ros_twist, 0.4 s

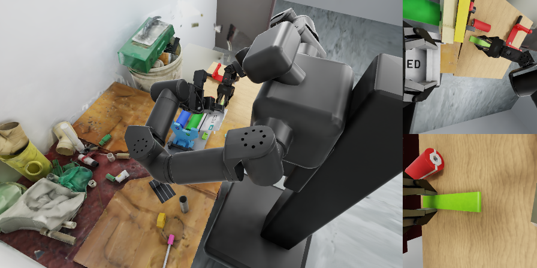R 309 -339 -13, 3 49 -87, -100 7 1, 25. L 255 -128 195, -34 -54 -77, -89 -8 45, 60. Camera -1 540 1028, 25 -52 -82, -90 -44 0

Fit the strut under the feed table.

right_twist: {linear: {x: 0.000, y: 0.000, z: 0.000}, angular: {x: 0.00, y: 0.00, z: 0.00}}
right_gripper: {position: 0.000}
left_twist: {linear: {x: 0.009, y: 0.001, z: 0.001}, angular: {x: 0.00, y: 0.00, z: 0.00}}
left_gripper: {position: 0.018}
